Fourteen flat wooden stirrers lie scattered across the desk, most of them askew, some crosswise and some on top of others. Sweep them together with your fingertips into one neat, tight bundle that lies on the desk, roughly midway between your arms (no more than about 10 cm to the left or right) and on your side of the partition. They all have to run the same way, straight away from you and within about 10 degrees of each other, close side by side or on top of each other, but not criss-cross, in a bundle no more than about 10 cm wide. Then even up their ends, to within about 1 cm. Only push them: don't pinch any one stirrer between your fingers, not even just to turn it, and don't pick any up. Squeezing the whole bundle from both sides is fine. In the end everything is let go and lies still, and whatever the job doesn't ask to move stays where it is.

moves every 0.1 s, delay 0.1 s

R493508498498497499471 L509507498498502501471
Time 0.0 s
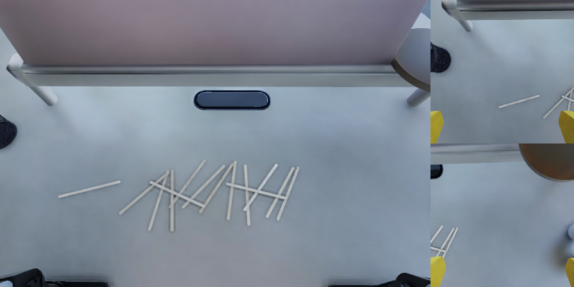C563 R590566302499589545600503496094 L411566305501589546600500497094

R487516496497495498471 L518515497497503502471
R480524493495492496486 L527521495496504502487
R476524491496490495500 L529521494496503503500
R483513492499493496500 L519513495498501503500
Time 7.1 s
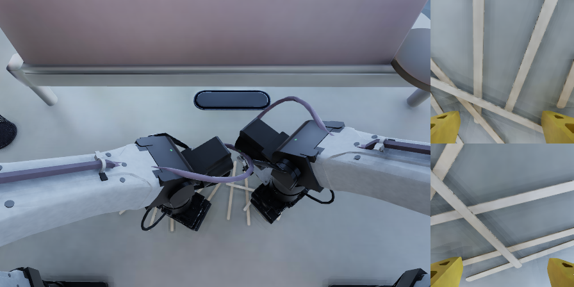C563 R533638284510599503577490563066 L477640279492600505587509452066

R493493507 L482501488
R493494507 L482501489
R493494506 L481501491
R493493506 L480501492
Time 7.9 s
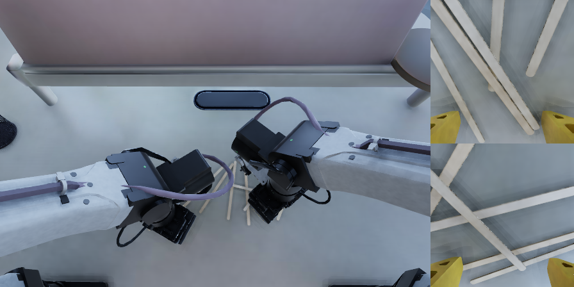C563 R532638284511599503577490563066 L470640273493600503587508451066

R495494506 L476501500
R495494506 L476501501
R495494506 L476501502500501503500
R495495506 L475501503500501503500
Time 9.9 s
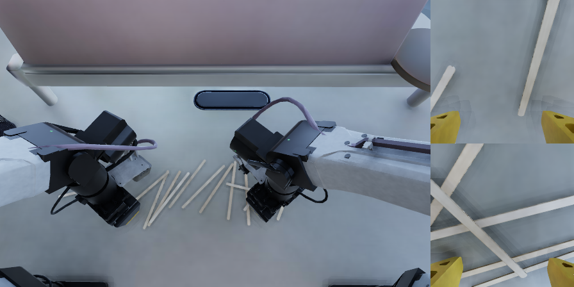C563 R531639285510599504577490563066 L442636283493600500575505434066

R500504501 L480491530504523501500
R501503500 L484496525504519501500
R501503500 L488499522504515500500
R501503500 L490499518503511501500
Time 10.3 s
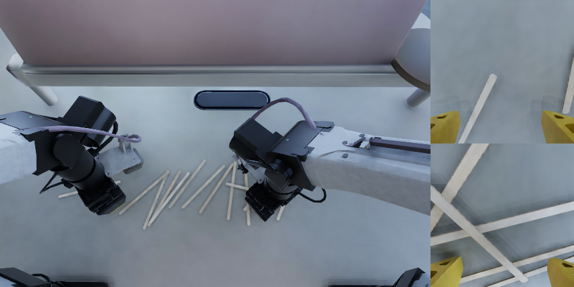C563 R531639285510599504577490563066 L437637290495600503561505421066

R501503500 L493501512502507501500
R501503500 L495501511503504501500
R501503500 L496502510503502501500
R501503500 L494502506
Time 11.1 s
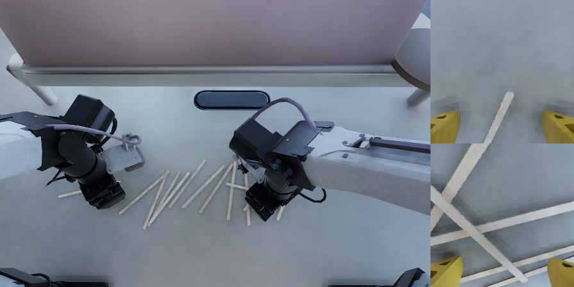C563 R531639285510599504577490563066 L436640294495600505555507417066

R501503500 L493503501
R501503500 L493502501
R501503500 L493503501
R501503500 L493503501
R501503500 L493503501
R501503500 L493502501
R502502505500499500500 L491500507501502502500
R504500511500497500500 L490499514501503502500
R505499516501495500500 L489497520501505502500
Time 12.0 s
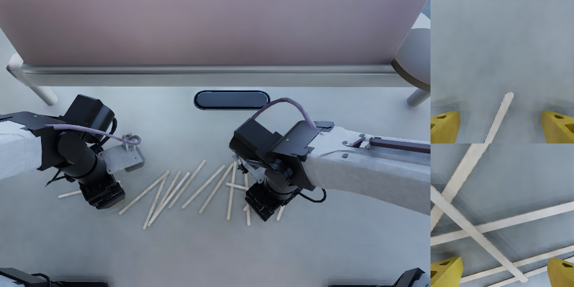C563 R531639285510599504577490563066 L436640294496600505554506416066

R506497520501494500500 L488495526502506503500
R507497522501493499500 L487495529504507503500
R507497523501492499500 L487495530505507504500
R507497522501491499500 L486495530505508504500
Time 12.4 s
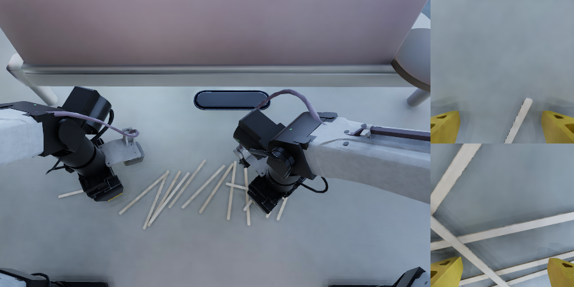C563 R532639290509599504574490566066 L435640298497600504549505413066

R507497521501491500500 L485495531505508504500
R507497522501491500500 L484495530505508504500
R507497523502491500500 L483495530504508504500
R506497523502491500500 L481495529504508504500
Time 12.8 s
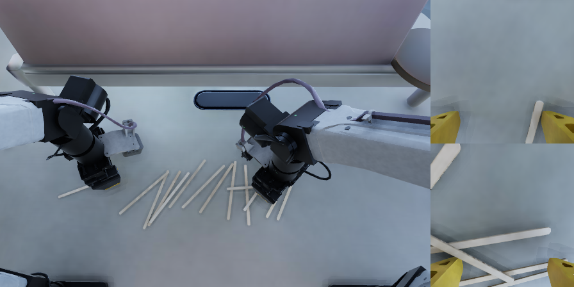C563 R535639295510599505570490571066 L434640305498600506543507410066

R505497523502491500500 L480495528504508504500
R504497523502490500500 L479495526504509504500
R502497524502489500500 L479495526504509504500
R499497523501489499500 L477495525504509504500
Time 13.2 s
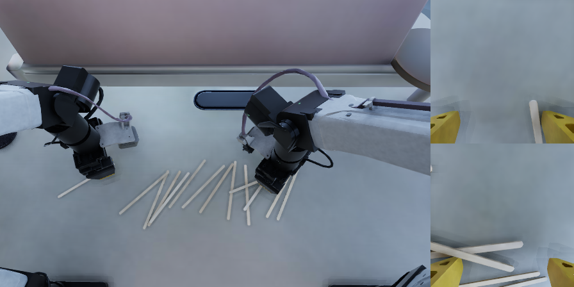C563 R536639301509599506564489576066 L430640311498600508537508407066

R496497523501488499500 L476495524504510504500
R493496520501489499500 L475495523504510504500
R493496516501489499500 L475495522504510504500
R499487508501492500500 L480488516503508503500
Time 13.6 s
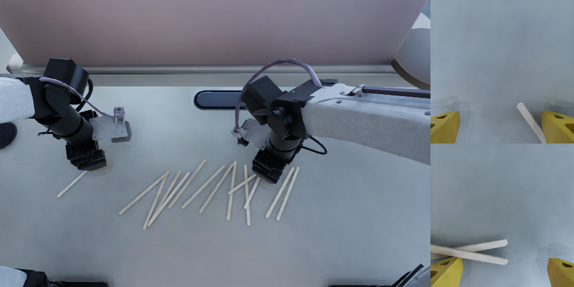C563 R534639307509599509556488582066 L426639317498599511529511405066

R504478500500494500500 L485480511502506503500
R512479486498494502500 L484479503501509502500
R517480480499493505500 L481480498501512501500
R515483482500494506500 L483482500503510501500
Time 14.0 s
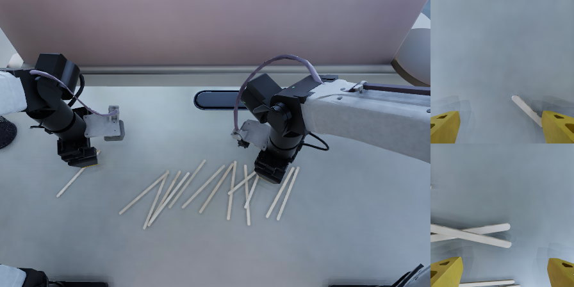C563 R536636305510599507551489586066 L422638317497600509522509403066

R519490474497493505500 L482482495503514499500
R520495468495492505500 L480485486500519498500
R518495470496493505500 L481488484499518498500
R517494471496492506500 L480490480498521498500
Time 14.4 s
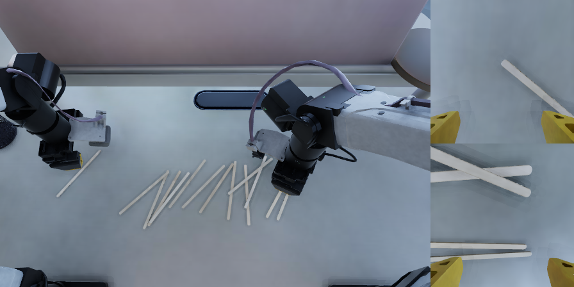C563 R542634297508600505546492588066 L416636314498600507510507401066

R519496468495492507500 L479490477498523497500
R515497474496493506500 L483490482499519498500
R508503482497495505500 L484491485499521497500
R503510488498496504500 L486492485499521497500
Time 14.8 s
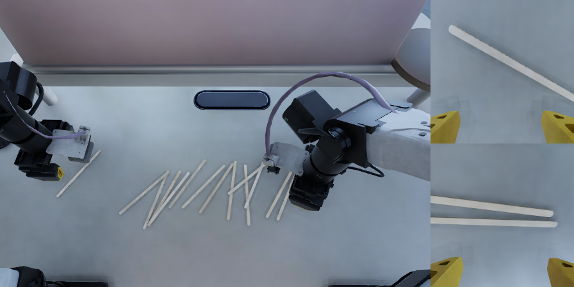C563 R547634290504600501542497591066 L410635307501600502493502400066

R503510490499498504500 L487492487500517497500
R503509492499499503500 L492498492501512498500
R502509494499499503500 L495502495502507498500
R501508495499499503500 L496505495502504499500
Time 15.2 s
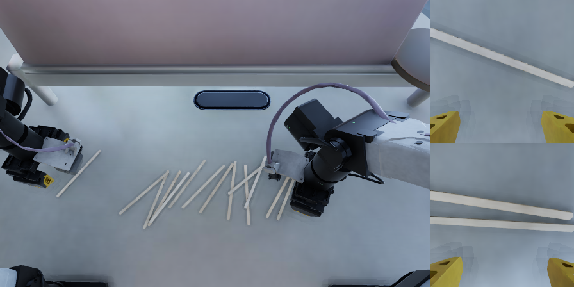C563 R548637288503600501540497592066 L407636303503600498479499402066

R501508495498499502500 L496505498502502499500
R502508494497499502500 L497504499
R502508494497499502500 L497505500
R502508493497499502500 L497505499
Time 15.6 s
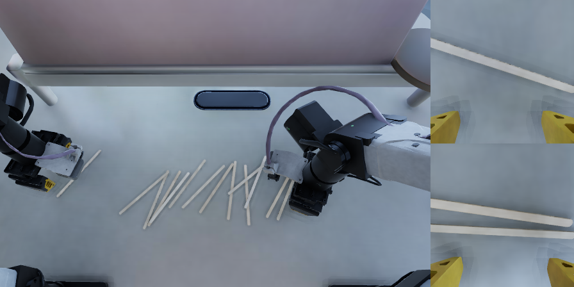C563 R548639289502600503540496592066 L406638303503600499476500403066

R502506493497499502500 L497506498
R502505493497500502500 L497507498
R502505493497500501500 L497504499
R502504493497500501500 L497502498
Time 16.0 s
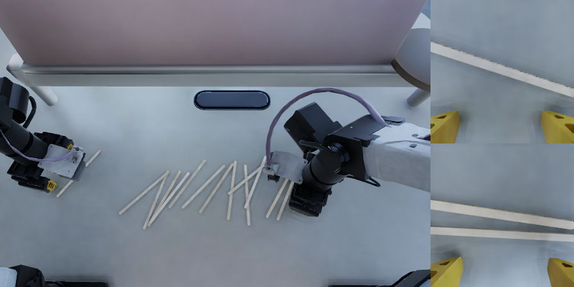C563 R548639289502600503540497592066 L406640303503600500476500403066

R502504493497500501500 L497502498
R502504494497500502500 L497502498
R502504494497500502500 L497502498
R502504493497500502500 L497502498
R502504493497500501500 L497502499
R502504493497500501500 L497502498
R502504494497500501500 L497502498
R502504494497500502500 L497502498
R502504494497500502500 L498502498
R502503494 L497502498
R501503494 L497502498
R501503494 L497502499
R501503494 L497502498
R501503494 L497502498
R501503494 L497502499
R502503494 L497502498
R501503495 L497502499
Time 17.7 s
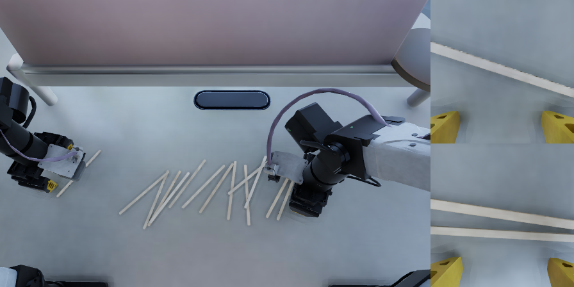C563 R548640288501600501540498591066 L406640303503600500476500403066

R501503495 L497502498
R502502495 L497502498
R502502495 L497502498
R492501495 L497502498
R483500495497499500500 L497502498
R475500497 L497502498
R467499499 L497502498
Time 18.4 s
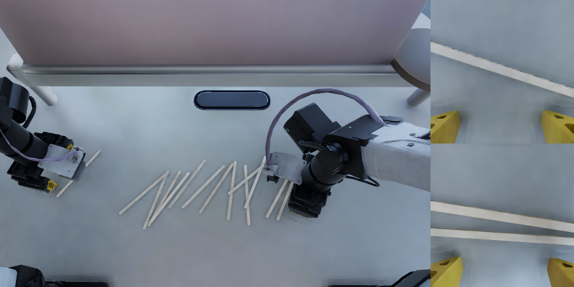C563 R546640288501600500539499592066 L406640303503600500476500403066

R464499500499498501500 L497502498
R463499501499496502500 L497502498
R463499502500493502500 L497502499
R462499502500492502500 L497502498
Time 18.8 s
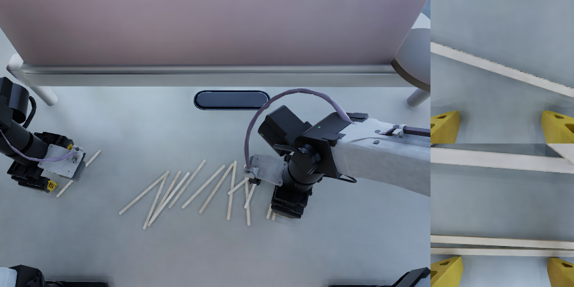C563 R537640287502600499534500594066 L406640303503600500476500403066

R461499501500490502500 L497502498
R461499502500490502500 L497502499
R462499502500489502500 L497502498
R462499501500488502500 L497502498
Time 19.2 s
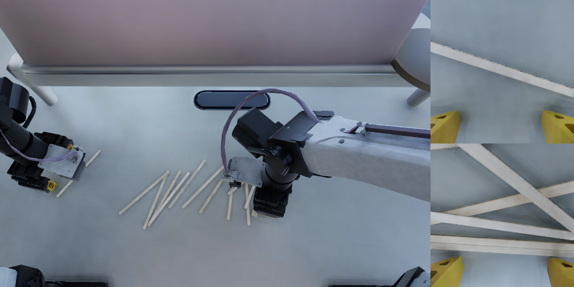C563 R527640288502600499525500597066 L406640303503600500476500403066

R462499501499488502500 L497502498
R461499501499487502500 L497502498
R461499500499488502500 L497502498
R462499499499489502500 L497502498
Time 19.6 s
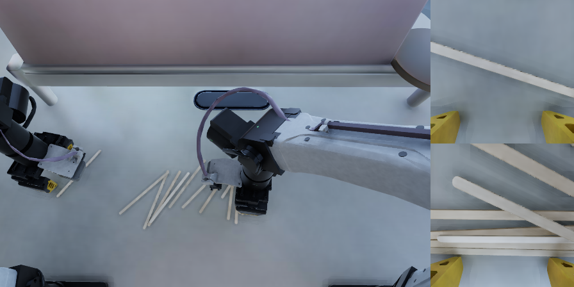C563 R517640289502600499514501599066 L406640303503600500476500403066

R462499499499491502500 L497502499
R462499499499492501500 L497502498
R462500498499494501500 L497502498
R462500498500496501500 L497502498
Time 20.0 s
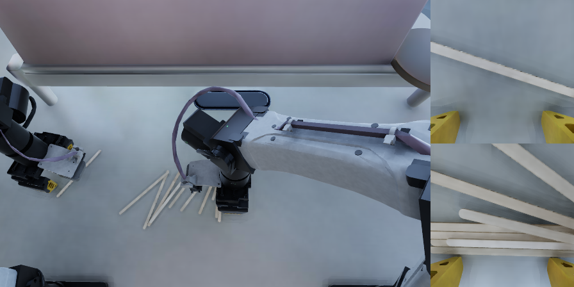C563 R506640290502600499505501600066 L406640303503600500476500403066

R463501498 L506500496
R464501498 L514498494
R479492498 L522497492
R494483497 L529497490
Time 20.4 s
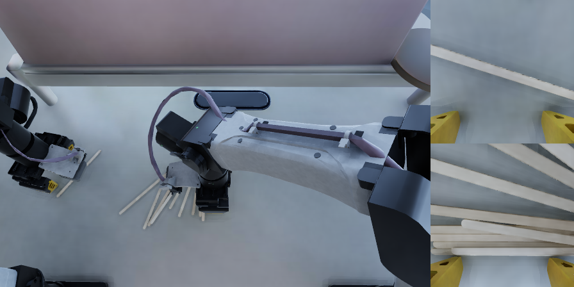C563 R497640290502600500502500600066 L408640302502600500476500403066

R501479495499504503500 L530497490
R500476495500506505500 L530497491501497498500
R498475494498513509500 L530497491501496498500
R499477492496518510500 L530497492501495498500
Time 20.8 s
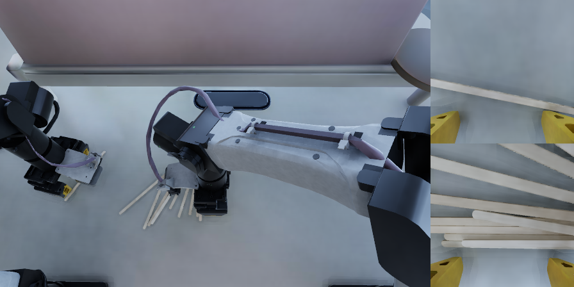C563 R497638288502600497504503600066 L417640300501600499475500403066

R500481490495523511500 L530497492500494498500
R500484489494525512500 L529497492501493498500
R500483488494526512500 L529497491501492497500
R499482487493526513500 L529497491501492497500
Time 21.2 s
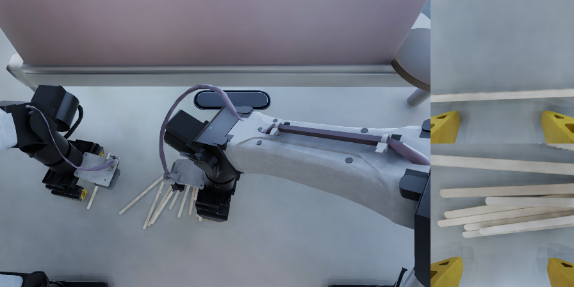C563 R499637285493599492523510597066 L426640297501600500478500402066

R498482488493526513500 L530497491500492497500
R499483487493527512500 L530497492500492497500
R499483487493527512500 L530497492500491497500
R499483487492527512500 L530497492500491498500
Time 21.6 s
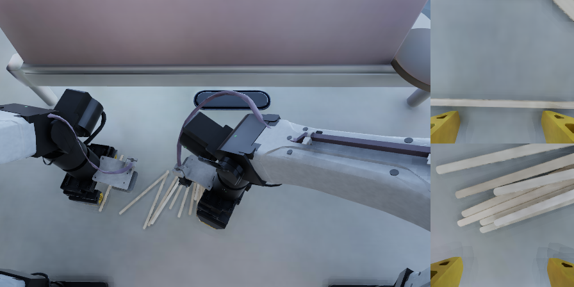C563 R499635280480597489545519587066 L435640295501600500483500402066

R500483488492527512500 L530497492500491498500
R500484488492527511500 L529497492500491498500
R500484488491527511500 L528497494500491498500
R500484488491527511500 L528497496499492498500
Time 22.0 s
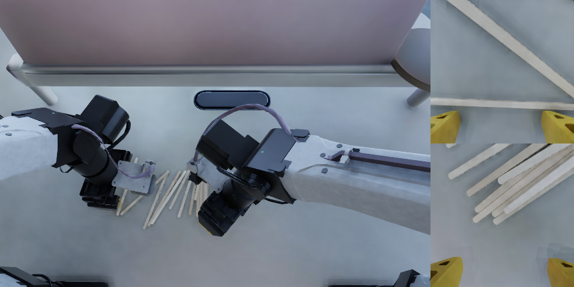C563 R500634276467594490562530572066 L444640292501600500488500401066

R500485488491526511500 L529497499499493498500
R501485488491526511500 L532497501499494498500
R501486488491526511500 L533497501499495497500
R501486487491526511500 L534497501499495497500
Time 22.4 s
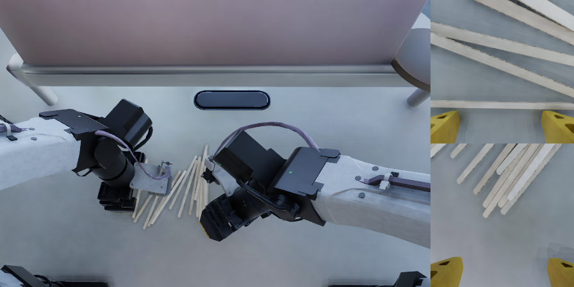C563 R501632273455589493574542552066 L453640290499600500493500400066

R501487487491527511500 L534497501499496497500
R500487486490526510500 L534497501499496497500
R501488486490526510500 L534498501499497497500
R501489488491526510500 L534498501499497497500
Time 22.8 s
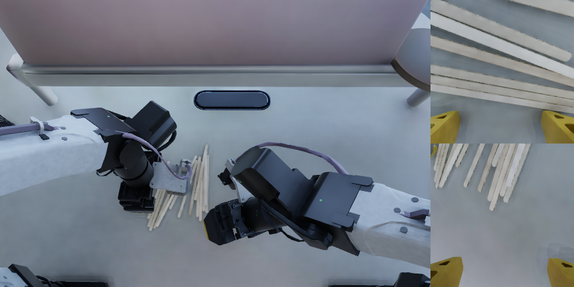C563 R502630269444583500579554529066 L462640290499600500495500400066

R502489489491527509500 L535498501499498497500
R503490490491527509500 L535498500499498497500
R502491493492528509500 L534498500499498497500
R502492496492528509500 L534499500499498498500
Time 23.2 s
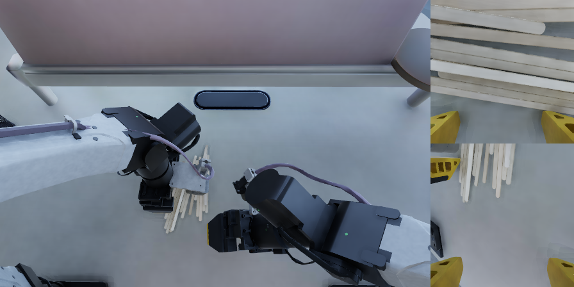C563 R502629264436577506577563506066 L471640290500600500495500400066

R503495498493526508500 L533499501499498498500
R504497499494523507500 L532499501499498498500
R503497500496517505500 L523499500499498498500
R502502502499512503500 L514499500499498498500
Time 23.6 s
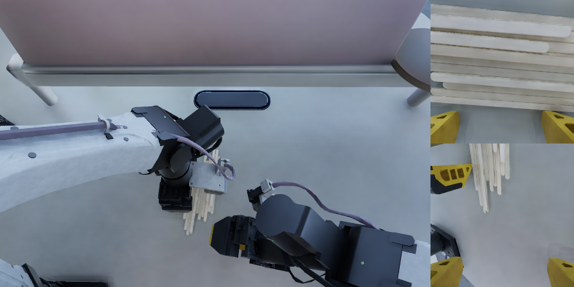C563 R503629261433573515571568485066 L480640290500600500496500400066

R500505503501508503500 L508499500
R501508502501505501500 L507499501
R502511501501504499500 L507499501
R502510501501503499500 L507499500
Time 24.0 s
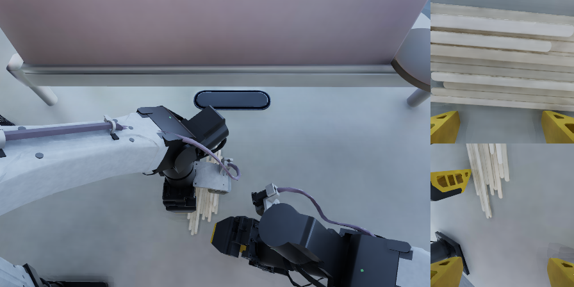C563 R503631261432571518568570480066 L481640290500600500497500400066

R501509501 L507499501
R501507501 L507499501
R501507501 L507499501
R500507501 L507499501
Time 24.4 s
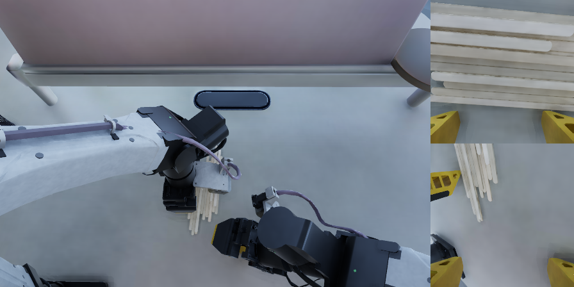C563 R503634261432571519568570479066 L481640290500600500498500400066

R500505501 L507499501
R502504501 L507499501
R503504500 L507499500
R503504500 L507499501
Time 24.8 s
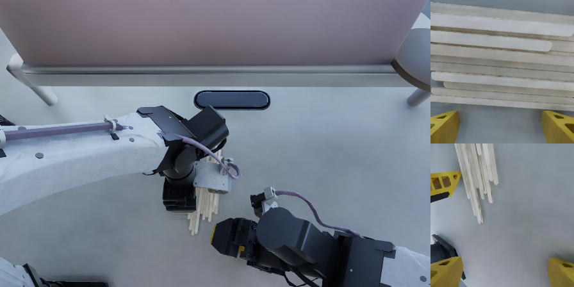C563 R503634261431570519567571479066 L481640290500600500498500400066

R503504500 L507499501
R503504500 L507499500
R503504500 L507499500
R503504500 L507499501
R503504500 L507499501
R503504500 L507499500
R503504500 L507499500
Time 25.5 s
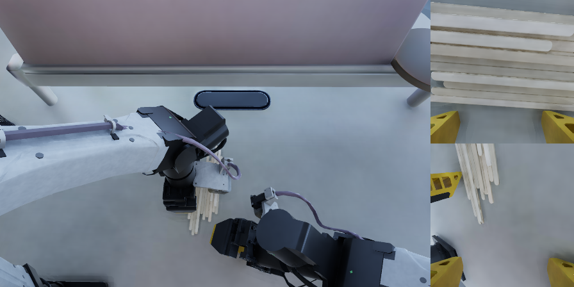C563 R503634261432570520567571479066 L481640290500600500498500400066

R503504500 L506499500
R503504500 L502491502
R503504500 L498482504
R503504500 L503480511498501498500
R503504500 L512478519499502497500
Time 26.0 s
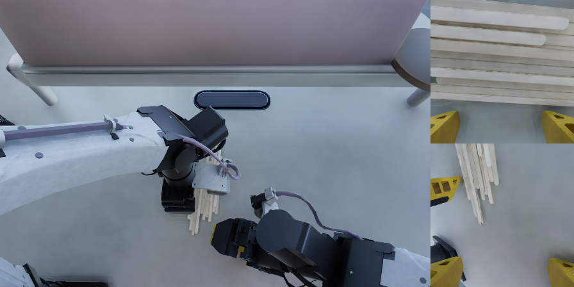C563 R503634261432570520567571479066 L480640289498600498498498400066

R503504500 L519481527499503496500
R503504500 L519489526498503497500
R503504500 L517493523497503498500
R503504500 L517493523497503498500
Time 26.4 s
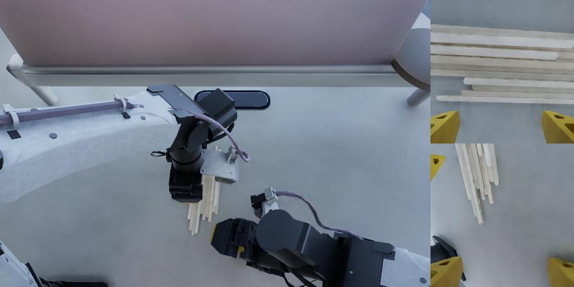C563 R503634261432570520567571479066 L485636295498600495496495400066

R503504500 L517492524497503498500
R503504500 L517492524497503498500
R503504500 L516492523497503498500
R503504500 L515492522498503498500
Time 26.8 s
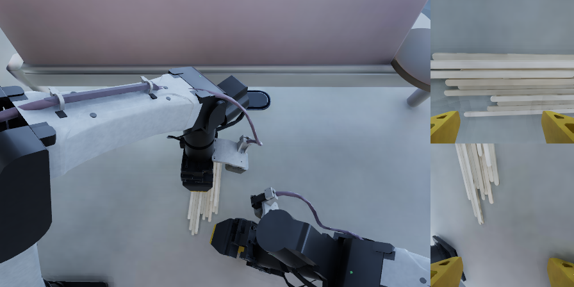C563 R503634261432570520567571479066 L490636300496600491493491401066

R503504500 L514493521498503497500
R503504500 L513493520498502498500
R503504500 L512493519497502498500
R503504500 L511494519497502498500
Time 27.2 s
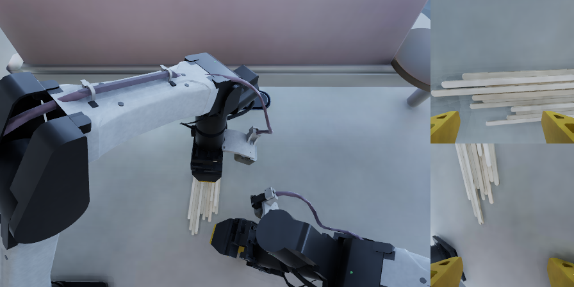C563 R503634261432570520567571479066 L495635304495599488491487401066

R503504500 L510495520499502497500
R503504500 L509497519500501497500
R503504500 L507497516
R503504500 L505497515
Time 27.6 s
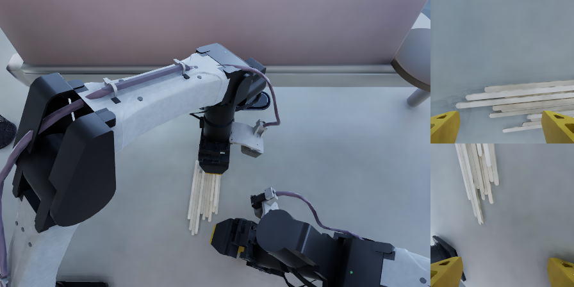C563 R503634261432570520567571479066 L499636308495599486490486402066

R503504500 L503498514
R503504500 L503498514
R503504500 L503498514
R503504500 L502497512
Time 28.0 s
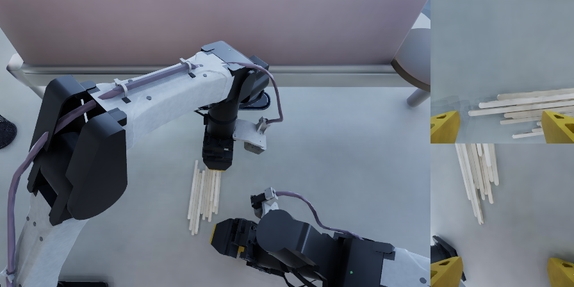C563 R503634261432570520567571479066 L500637311495599486490486402066

R503504500 L500496510
R503504500 L499495508
R503504500 L499495508
R503504500 L499495508
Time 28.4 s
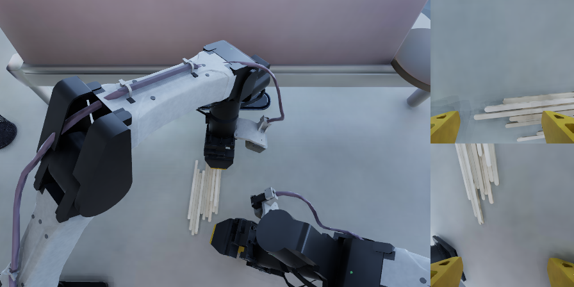C563 R503634261432570520567571479066 L501637312495599486489486402066

R503504500 L498495508
R503504500 L498495508
R503504500 L498495507
R503504500 L498495507
R503504500 L498495507
R503504500 L498495507
R503504500 L498495507
R503504500 L499496506
